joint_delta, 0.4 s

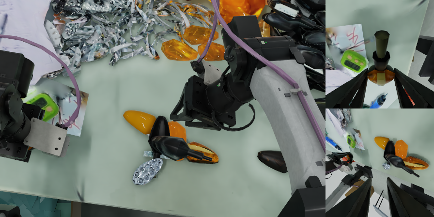R joints 14 94 76 -74 -32 13, 251 -71 165, -16 51 -85, -3 -86 -51, 31. L joints 0 72 40 -56 -1 94, 189 234 68, 4 2 -100, -100 7 -4, 53. Camera 4 -3 839, 36 -4 -93, 13 -99 9

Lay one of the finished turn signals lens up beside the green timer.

R540482487506605319501 L352606459560292293460
